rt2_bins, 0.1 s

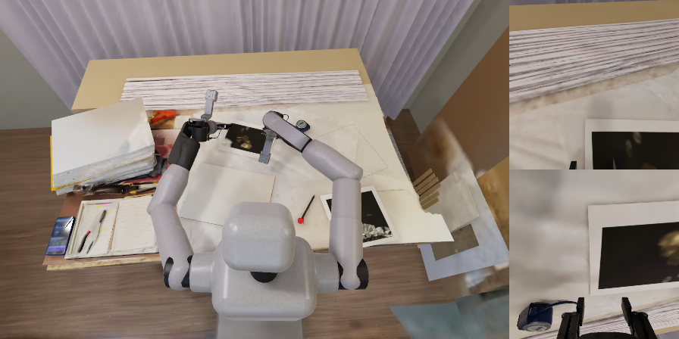R 645 -45 69, 49 -3 -87, 28 95 13, 47. L 706 176 71, 67 -28 -69, -27 -95 12, 47. Camera -149 19 1083, 52 1 -86, 1 -100 -1

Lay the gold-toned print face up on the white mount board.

0 128 128 128 128 128 128 86 128 128 128 128 128 128 85
